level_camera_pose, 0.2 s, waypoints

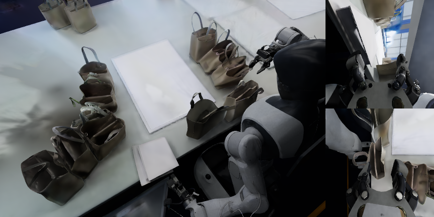R 584 839 775, -58 71 -39, -47 10 88, 62. L 47 1134 166, -62 4 78, 10 -99 13, 92. Camera 1257, 0 86 50, 100 0 0
R646710444442571461453510588062 L512784292438504578510401513092

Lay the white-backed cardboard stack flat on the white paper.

L511793289429505570499400506092
